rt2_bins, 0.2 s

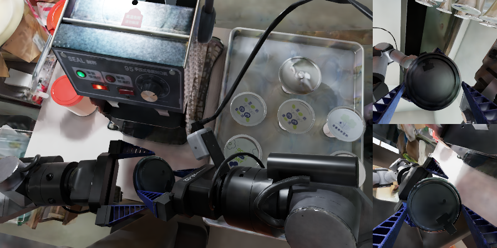R 181 -100 228, 4 84 -54, 49 -49 -72, 96. L 183 -76 227, 21 -97 8, 94 18 -28, 103. Camera 186 -174 710, 24 9 -97, 18 -98 -5

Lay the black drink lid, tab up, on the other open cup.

0 128 128 128 128 128 128 34 127 132 127 128 128 128 0
